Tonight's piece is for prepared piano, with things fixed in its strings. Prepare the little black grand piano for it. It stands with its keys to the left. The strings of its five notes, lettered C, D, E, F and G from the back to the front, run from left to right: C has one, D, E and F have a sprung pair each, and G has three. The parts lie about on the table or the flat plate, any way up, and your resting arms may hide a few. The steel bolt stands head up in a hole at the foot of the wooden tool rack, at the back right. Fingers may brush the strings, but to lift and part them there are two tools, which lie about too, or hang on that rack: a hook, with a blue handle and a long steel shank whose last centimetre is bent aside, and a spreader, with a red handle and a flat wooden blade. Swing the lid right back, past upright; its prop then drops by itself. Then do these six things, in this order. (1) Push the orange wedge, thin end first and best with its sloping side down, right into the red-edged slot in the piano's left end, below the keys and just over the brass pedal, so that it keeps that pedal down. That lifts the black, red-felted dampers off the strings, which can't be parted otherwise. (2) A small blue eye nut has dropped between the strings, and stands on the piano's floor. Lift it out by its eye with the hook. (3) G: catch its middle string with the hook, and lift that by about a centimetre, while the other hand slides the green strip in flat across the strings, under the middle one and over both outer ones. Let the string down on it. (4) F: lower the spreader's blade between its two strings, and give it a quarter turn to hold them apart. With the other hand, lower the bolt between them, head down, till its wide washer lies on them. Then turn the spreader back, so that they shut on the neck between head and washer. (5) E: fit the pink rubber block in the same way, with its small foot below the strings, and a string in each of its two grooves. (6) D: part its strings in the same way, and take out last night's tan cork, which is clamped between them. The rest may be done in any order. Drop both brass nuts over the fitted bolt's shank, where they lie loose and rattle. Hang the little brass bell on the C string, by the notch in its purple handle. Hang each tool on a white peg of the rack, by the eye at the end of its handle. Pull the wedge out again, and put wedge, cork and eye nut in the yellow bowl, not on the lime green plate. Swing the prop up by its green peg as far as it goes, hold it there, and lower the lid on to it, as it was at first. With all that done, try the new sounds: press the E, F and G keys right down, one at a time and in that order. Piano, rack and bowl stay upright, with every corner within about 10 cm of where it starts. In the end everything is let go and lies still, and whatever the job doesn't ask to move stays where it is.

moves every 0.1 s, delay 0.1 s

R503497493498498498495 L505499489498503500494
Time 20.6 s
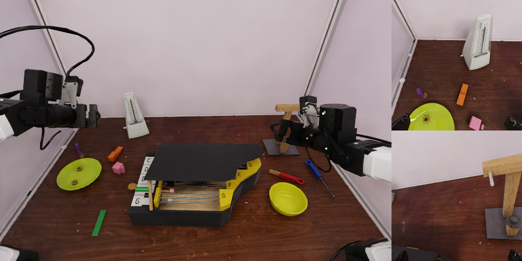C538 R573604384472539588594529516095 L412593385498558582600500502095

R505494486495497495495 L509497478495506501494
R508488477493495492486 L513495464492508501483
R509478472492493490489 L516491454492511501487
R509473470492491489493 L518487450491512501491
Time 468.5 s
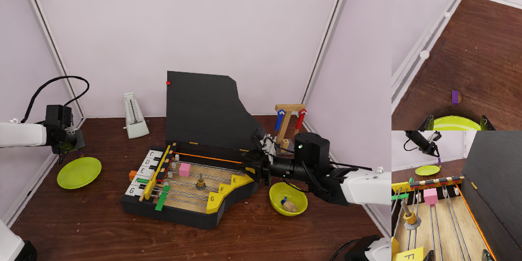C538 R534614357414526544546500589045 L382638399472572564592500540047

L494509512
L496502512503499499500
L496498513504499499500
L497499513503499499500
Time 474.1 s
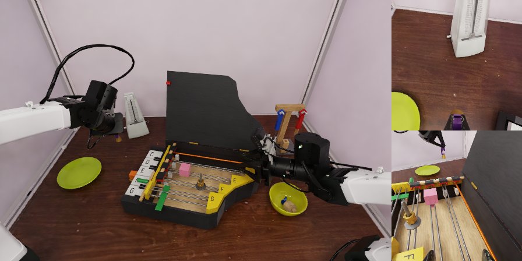C538 R534614357414526544546500589045 L434611394496571571599496510008

L527488483500502503494
L534487482500504503494
L529491484500503503494
L529496485499503504494
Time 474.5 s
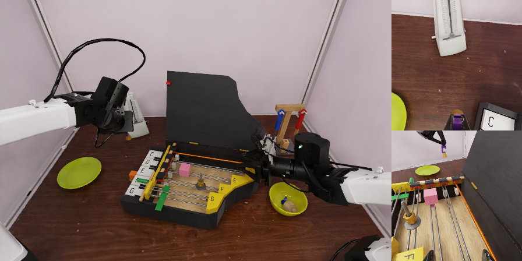C538 R534614357414526544546500589045 L444606391501569572600495504008

L527500485498502505494
L535498483498504505494
L528497485499503504494
L528497484499503504494
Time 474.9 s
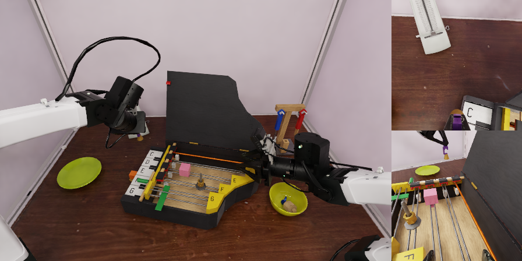C538 R534614357414526544546500589045 L455606389505570571600495498008

L527498485499503504494
L534498484500504504494
L528499485500503504494
L528500484500503504494
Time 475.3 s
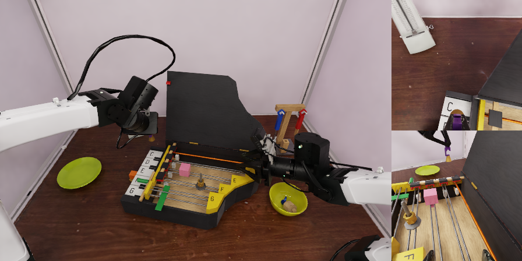C538 R534614357414526544546500589045 L466605386509570571600495492008

L528500485500503504494
L535499484500504504494
L528501485500504504494
L527504485500503505494
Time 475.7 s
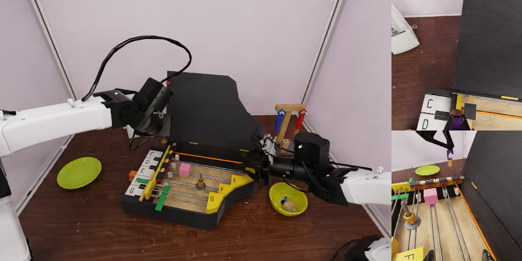C538 R534614357414526544546500589045 L478605383514570570599495486008

L526507485500503505494
L531507486501504505494
L527506485501504504494
L521510486500503504494
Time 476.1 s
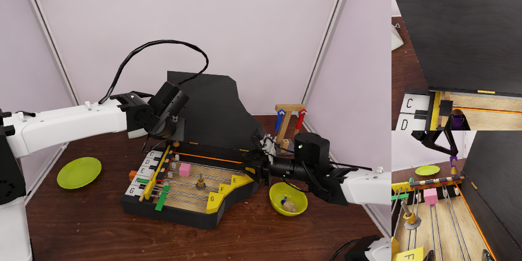C538 R534614357414526544546500589045 L487607381517570569598496480008

L514509490501501504494
L513509492502500503494
L513509492502501503494
L512507493502501502494
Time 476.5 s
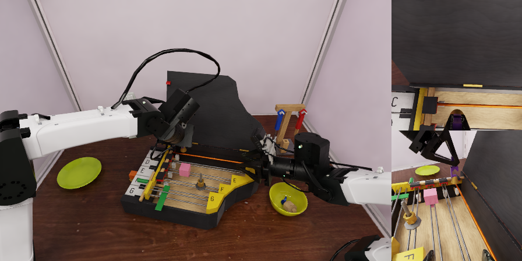C538 R534614357414526544546500589045 L492611379517572567598497478008

L511503495503500501494
L508500496503500501494
L506501496503499501494
L504501497503499501494
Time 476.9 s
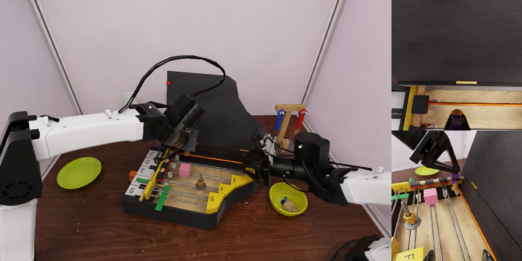C538 R534614357414526544546500589045 L494614378518572567597498477008

L502503497503499501494
L501505497503499501494
L501506496503499502494
L499507495502499503494
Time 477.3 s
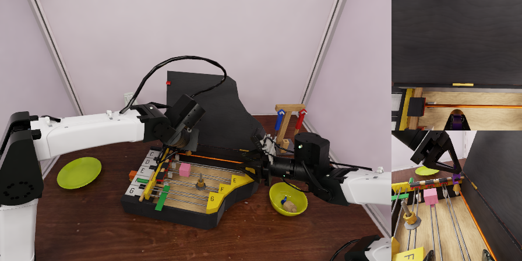C538 R534614357414526544546500589045 L495613379519571568597496477008

L498508494502499503494
L497508494501499504494
L497508494501499504494
L497506494501499504494
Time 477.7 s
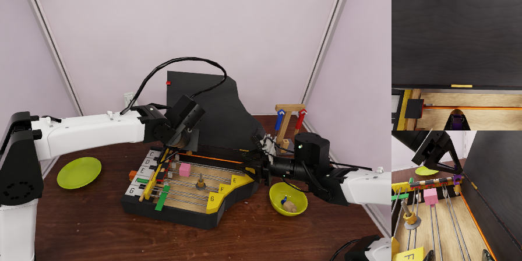C538 R534614357414526544546500589045 L495614379520570568597495477008

L497506494501499504494
L497506494501499504494
L497506494501499504494
L497506494501499504494
L497507494501499504494
L497506495501499503494
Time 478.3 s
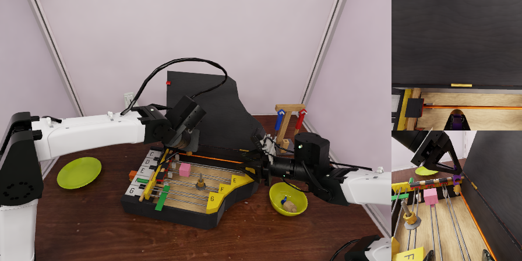C538 R534614357414526544546500589045 L495614378518570569597498477008

L496504498
L497502500
L497500501
L498499501
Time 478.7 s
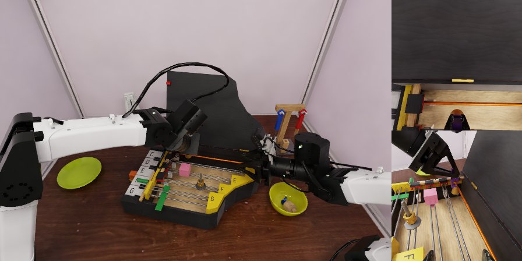C538 R534614357414526544546500589045 L495616377517570569597499477008

hold
hold
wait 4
L499498500
L500497500
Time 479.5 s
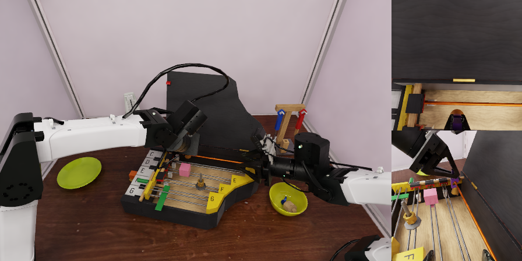C538 R534614357414526544546500589045 L494616378516570569597500478008

L500497500
L500497500
L500497500
L500499500
L500501500
L500506500
L500511500
L500513501
L501512501
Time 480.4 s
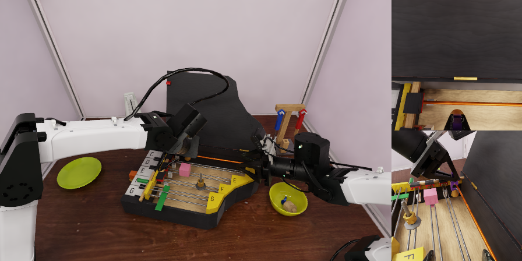C538 R534614357414526544546500589045 L494620377516571569597500478008

L501508502
L502506502
L502506502
L501508502
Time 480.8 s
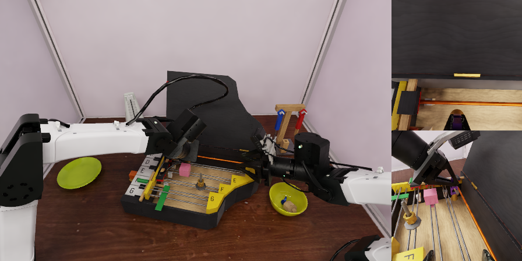C538 R534614357414526544546500589045 L494622377516570569597499478008

L501508501
L500509501
L501508502
L501506502
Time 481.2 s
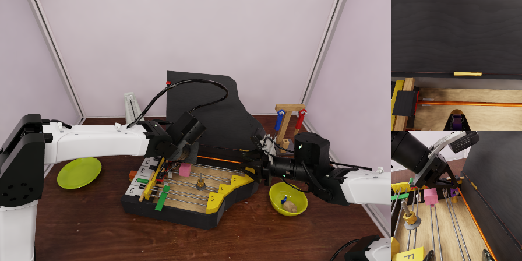C538 R534614357414526544546500589045 L494624377517570570597499478008

L501504502
L501504501
L500504501
L500505501
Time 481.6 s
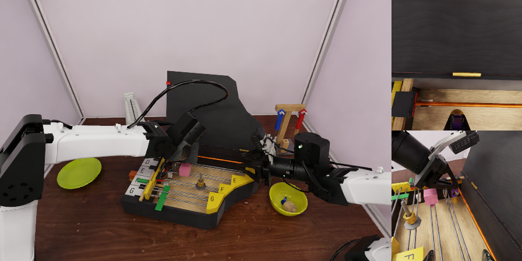C538 R534614357414526544546500589045 L494624377517570570597499478008

L500505501
L500505501
L500505501
L500505501
L499505501
L499503501
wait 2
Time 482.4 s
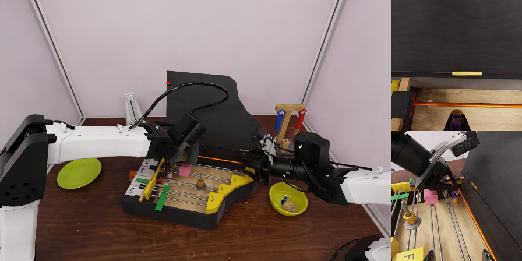C538 R534614357414526544546500589045 L494625377517570569597499478008

hold
L499500502
L499500503
L499500504499500501494
L500500505
L500500505
L500498506
L500494506
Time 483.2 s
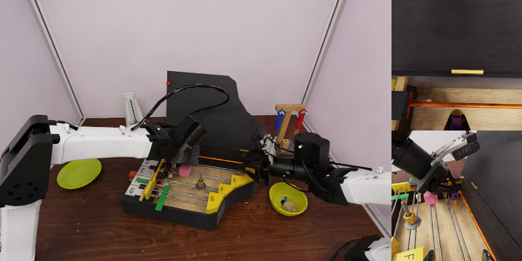C538 R534614357414526544546500589045 L494627377516571569597500478008

L500492506
L501491505
L501491505
L501493504
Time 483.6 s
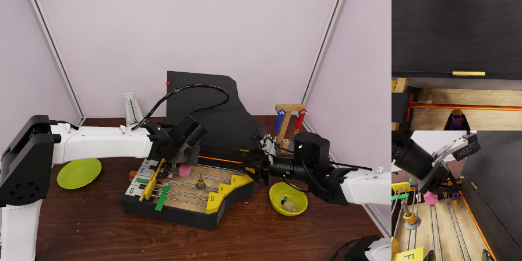C538 R534614357414526544546500589045 L495626379516570569598500478008

L500495502
L500496501
L500496501
L500496501
L500496501
L500497501
hold
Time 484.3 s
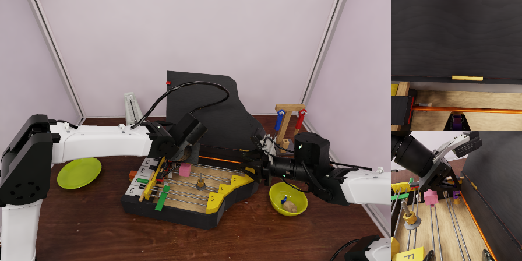C538 R534614357414526544546500589045 L495625379516570570598499478008

hold
hold
hold
hold
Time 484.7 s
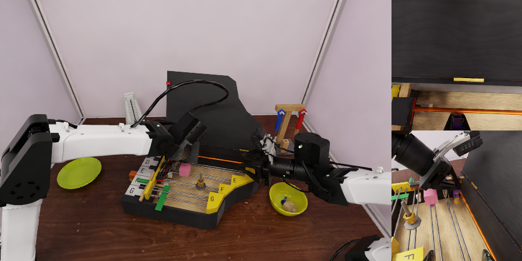C538 R534614357414526544546500589045 L494625379516570569598500478008

hold
hold
hold
hold
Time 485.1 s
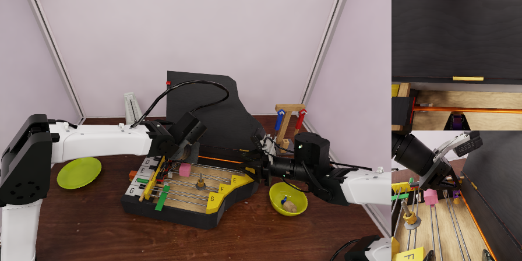C538 R534614357414526544546500589045 L494625379516571569597500478008

hold
L500500502
L500500503
L501500506
L502500508
L503500507
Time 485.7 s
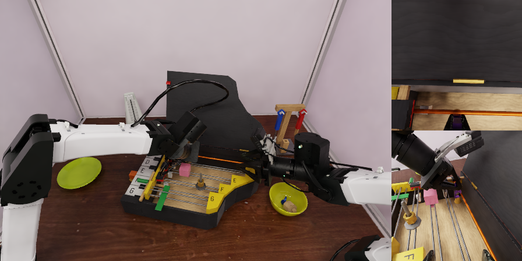C538 R534614357414526544546500589045 L495625380516571569598500478008

L502500506
L501500503
hold
hold
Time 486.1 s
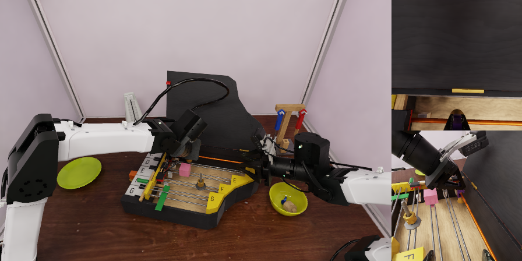C538 R534614357414526544546500589045 L495625382516571569598499478008

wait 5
L500501500
L500502500
L500504500
L500507500
L500508500
L500509500
L500508500
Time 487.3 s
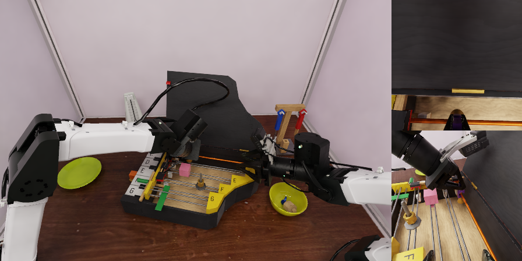C538 R534614357414526544546500589045 L495626382516571569597500478008

L500507500
L500506500
L500506500
L500506500
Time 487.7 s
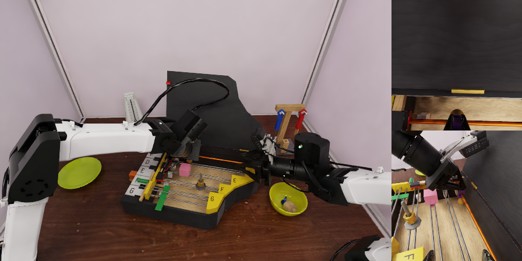C538 R534614357414526544546500589045 L495626382516571569597499478008

L499507500
L499507499
L499506499
L499506499
L499507499
L498506499
L499506499
L499507499
L499507499
L498506499
L498506499
L498506499
L499506499
L499506499
L499505499
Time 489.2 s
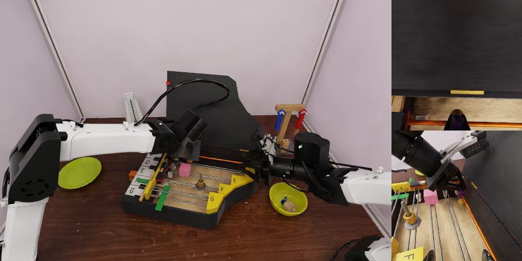C538 R534614357414526544546500589045 L495627382516571569597500478008

L499504500
L499504500
L499504499
L499504499
L499504500
L499504500
L499503500
L499503500
L499503500
L499503500
L499503500
L499503499
L500502500
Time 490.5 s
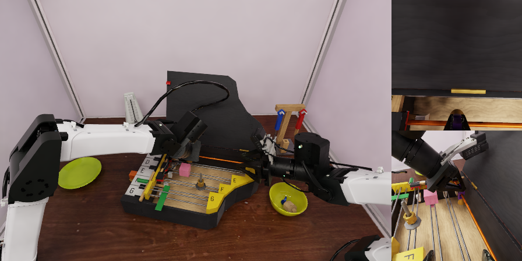C538 R534614357414526544546500589045 L495627382516571569597500478008

hold
hold
L500501500500500500516
L500501499500500500516
L500501500500500500514
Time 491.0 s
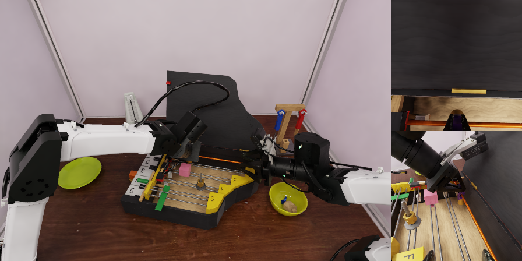C538 R534614357414526544546500589045 L495627382516571569597499478022

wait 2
L499502499
L500497495
L500492492
L498482487
L497472482
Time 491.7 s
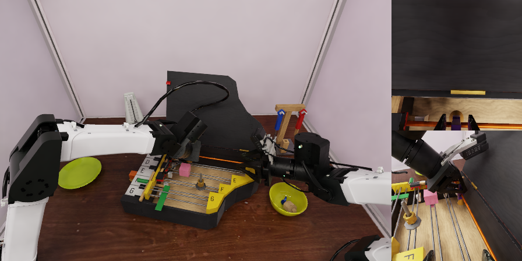C538 R534614357414526544546500589045 L495627382516571569597500478022

L489463481499503501500
L486453479500506500500
L480451483501513499505
L474460485500520500505
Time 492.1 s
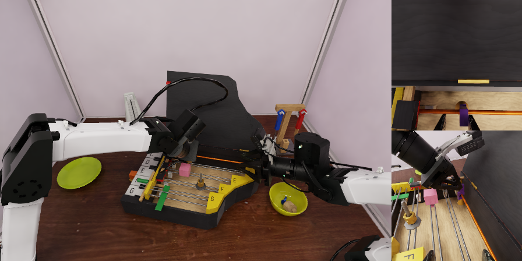C538 R534614357414526544546500589045 L491619378519572567596501472025

L470477487498525503507
L470486494498527504500
L475488495499529503506
L479486492499531502500
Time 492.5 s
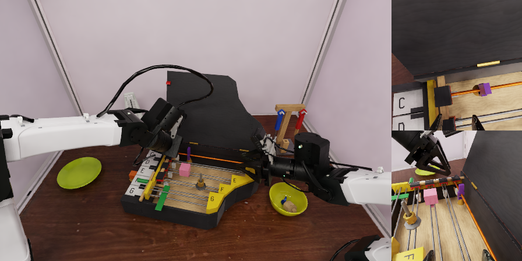C538 R534614357414526544546500589045 L480618377527576560589504455031

L481484490500532501505
L481483491500533500500
L479486490500533501506
L479490489499533502500
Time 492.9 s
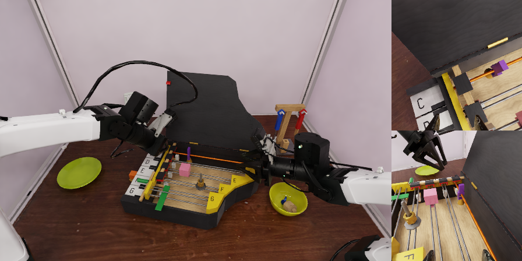C538 R534614357414526544546500589045 L470617378540577549573505432037

L478494485498533503506
L477498482497533503500
L475500480497534503506
L475500479497534503500
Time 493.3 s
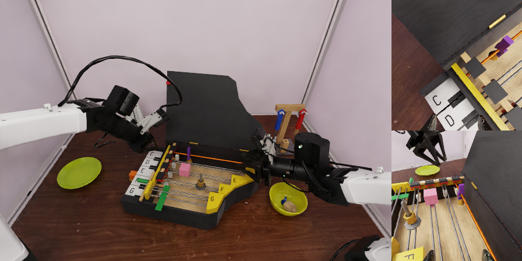C538 R534614357414526544546500589045 L461618379548580536554506416044

L475501479496534503505
L476502479496534503500
L478503481496534502500
L478505483495533502500
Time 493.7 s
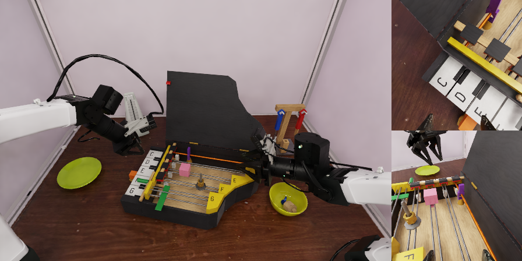C538 R534614357414526544546500589045 L452620377551583524533507406047

L477508482494533502500
L477507481494533501500
L476507480494533501500
L478506480494531500500
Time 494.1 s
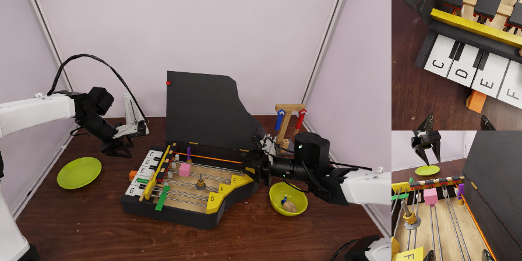C538 R534614357414526544546500589045 L443625377550586508507505400047

L486502480494525499500
L494503480494520498500
L500503481495515498500
L503504484495512497500
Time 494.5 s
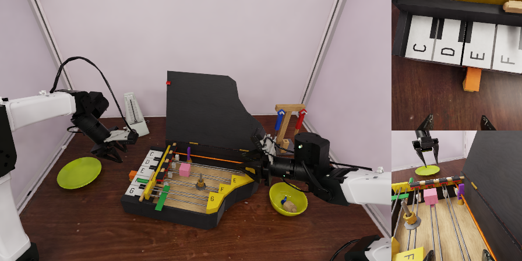C538 R534614357414526544546500589045 L438629375548588497486504401047

L503504487495509497500
L503504487494507497500
L504503487494505497500
L506502487494503497500
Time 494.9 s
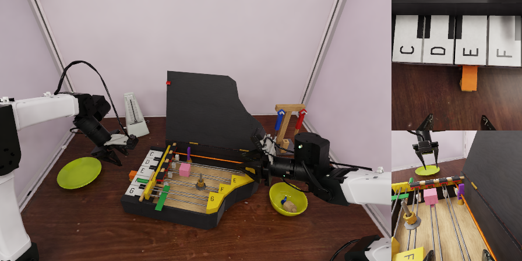C538 R534614357414526544546500589045 L438632375547588494479504402047

L508503487494501497500
L509504486493501497500
L508504486493501497500
L508501487494501497500
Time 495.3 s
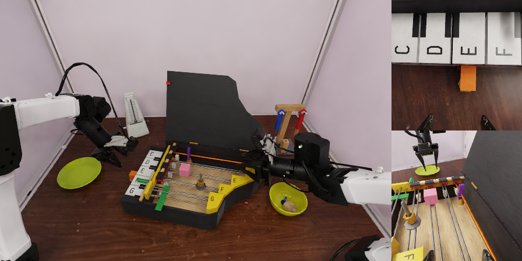C538 R534614357414526544546500589045 L438633375547588493478504402047

L507500488494500497500
L507499488494500497500
L507498488494500497500
L507498488494500497500
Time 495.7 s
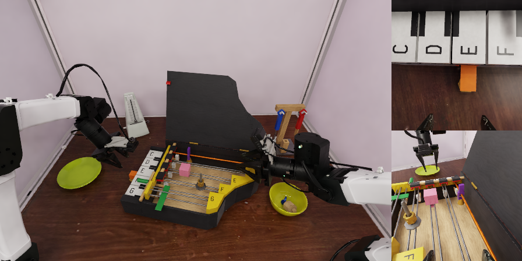C538 R534614357414526544546500589045 L438634375547588493478504402047

L507498487494500497500
L507498487494500497500
L507498487493500497500
L507497488494500497500
L507497488494500497500
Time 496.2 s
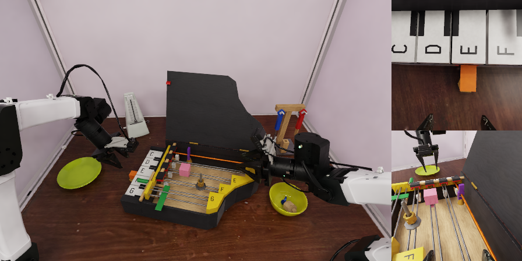C538 R534614357414526544546500589045 L438634375547588493478504402047

L507497488494500497500
L507497488494500497500
L507497488494500497500
L507497488494500497500
L506497489495500498500
L505498491495500499500
L504499492496500499500
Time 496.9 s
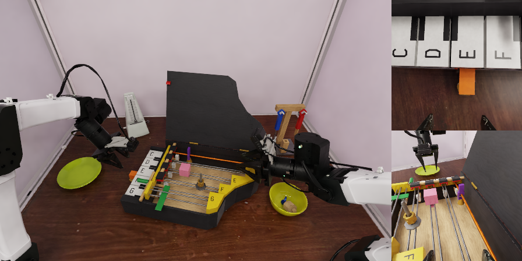C538 R534614357414526544546500589045 L439634374549587492478503402047

L503499493496500499500
L503499494497500500500
L502499494497500500500
L502499494497500500500
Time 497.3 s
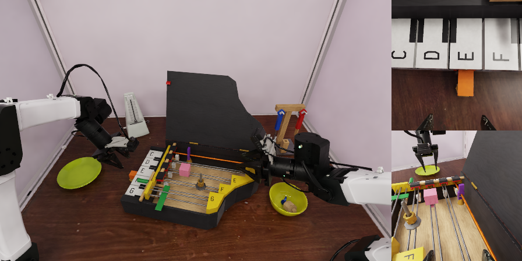C538 R534614357414526544546500589045 L439633373550586491478502402047

L502499494497500500500
L502499494497500500500
L502499494497500500500
L502499494497500500500
L502499495
L502499496
L501499498
hold
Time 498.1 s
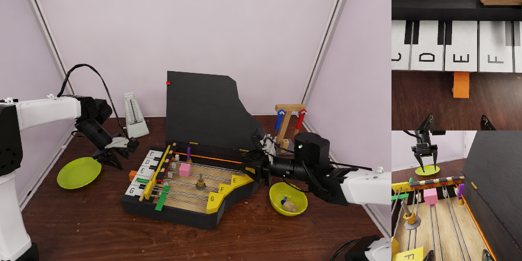C538 R534614357414526544546500589045 L439633372550586489478500402047

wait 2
L503503499
L505507498
L509516496500501501500
L510522496
L509519500
